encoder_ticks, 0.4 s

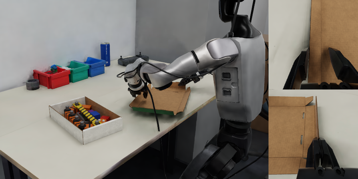R joints -4 -34 -1 -33 34 60 4, 295 -162 33, 74 30 -61, 37 -93 -1, 2. L joints -59 48 -51 17 -34 36 -47, 349 85 32, 21 -60 -78, -92 -38 4, 40. Camera -319 966 478, 58 -73 -35, -78 -62 0
1999,1659,2035,1672,2430,2727,2099,2,1379,2592,1469,2236,1664,2460,1515,40

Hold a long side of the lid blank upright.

1998,1661,2035,1671,2427,2727,2090,0,1419,2617,1479,2122,1651,2491,1585,22
